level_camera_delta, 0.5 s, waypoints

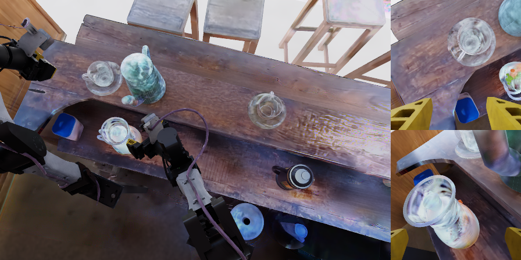R -174 879 196, -72 46 52, 68 31 66, 90. L -445 747 378, 28 91 32, 76 0 -65, 51. Camera 1121, 0 97 23, 100 0 0

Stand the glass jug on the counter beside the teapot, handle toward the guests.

R480572487547457510504 L500500500500500500501
